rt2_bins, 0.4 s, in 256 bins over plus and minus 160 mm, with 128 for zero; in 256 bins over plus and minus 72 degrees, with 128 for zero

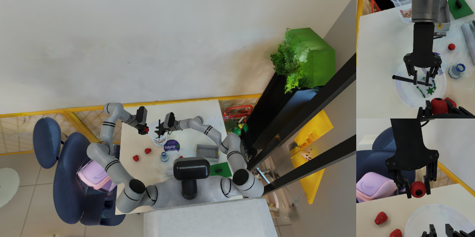R 450 152 175, 25 75 -61, 96 -29 4, 25. L 426 217 230, 9 -35 -93, -98 16 -15, 31. Camera -148 41 1277, 52 -3 -85, -9 -100 -2

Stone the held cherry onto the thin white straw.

0 125 117 138 128 127 128 153 128 128 128 128 128 128 255
